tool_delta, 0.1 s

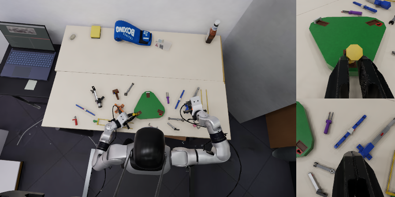R 248 921 278, -19 76 62, 96 2 28, 0. L -71 1028 254, 80 28 53, 55 -1 -83, 10. Camera 1079, 1 94 33, 100 -1 0

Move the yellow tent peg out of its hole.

R503503497499501500500 L508498494501501500490
